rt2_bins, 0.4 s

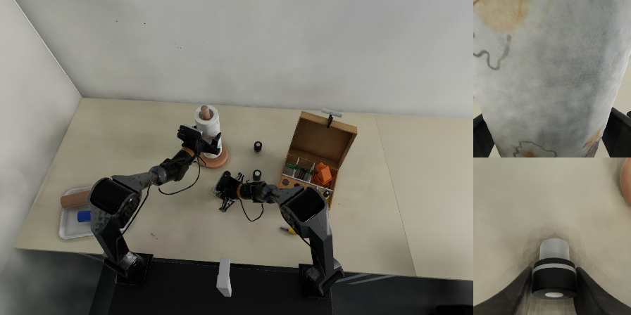R 297 36 20, 25 61 -75, 92 -38 0, 33. L 465 95 184, 88 -37 -28, -39 -92 0, 81. Camera -97 -41 1021, 48 2 -88, 6 -100 1

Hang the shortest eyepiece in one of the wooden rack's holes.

0 128 128 128 128 128 128 255 128 128 126 128 128 128 151
